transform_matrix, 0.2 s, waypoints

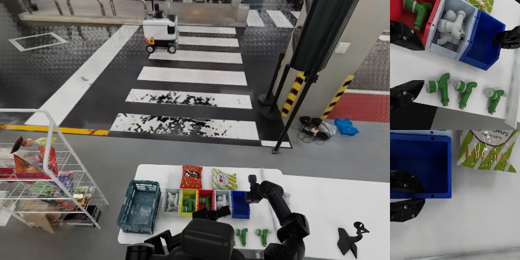R 496 -324 67, 18 0 -98, -2 -100 0, 10. L 330 -95 123, 19 -34 -92, -95 -30 -8, 62. Camera -100 46 1386, 70 1 -72, 3 -100 1
right matrix: 0.984 -0.019 0.177 0.496 -0.019 -1.000 -0.004 -0.324 0.177 0.000 -0.984 0.067; gripper: 0.010
left matrix: 0.252 -0.949 0.188 0.330 -0.889 -0.304 -0.342 -0.095 0.382 -0.081 -0.921 0.123; gripper: 0.062

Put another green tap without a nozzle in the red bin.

right matrix: 0.984 -0.018 0.176 0.496 -0.018 -1.000 -0.003 -0.325 0.176 0.000 -0.984 0.067; gripper: 0.000
left matrix: 0.283 -0.942 0.179 0.312 -0.872 -0.331 -0.361 -0.102 0.399 -0.054 -0.915 0.116; gripper: 0.061
